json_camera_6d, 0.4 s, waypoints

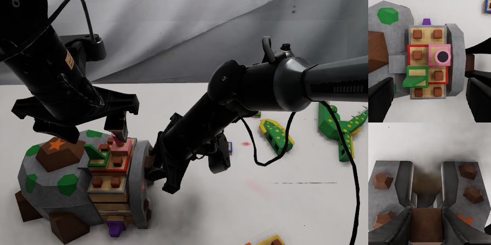R -58 86 465, -59 58 56, -3 67 -74, 30. L -136 16 383, 9 55 83, 100 -3 -9, 75. Camera 471, -5 -73 -68
{"right": {"position": [-0.058, 0.086, 0.465], "rotation": [0.803, 0.457, 0.382, -0.033, 0.675, -0.737], "gripper": 0.030}, "left": {"position": [-0.136, 0.016, 0.383], "rotation": [0.024, -0.837, 0.547, 0.996, -0.030, -0.090], "gripper": 0.075}}

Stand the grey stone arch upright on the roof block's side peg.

{"right": {"position": [-0.073, 0.085, 0.456], "rotation": [0.786, 0.473, 0.397, -0.032, 0.674, -0.738], "gripper": 0.016}, "left": {"position": [-0.140, -0.001, 0.361], "rotation": [0.011, -0.875, 0.484, 0.991, -0.055, -0.121], "gripper": 0.075}}
